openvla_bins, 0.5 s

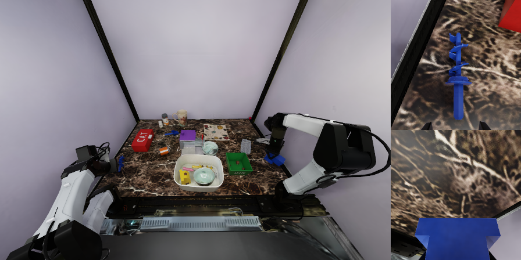R 455 151 648, 16 85 51, 73 -45 52, 42. L -467 209 623, -20 25 95, 94 -22 26, 42. Camera 643, 0 -76 -65

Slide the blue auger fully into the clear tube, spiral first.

63 80 114 155 72 154 85 128 128 128 128 128 128 114
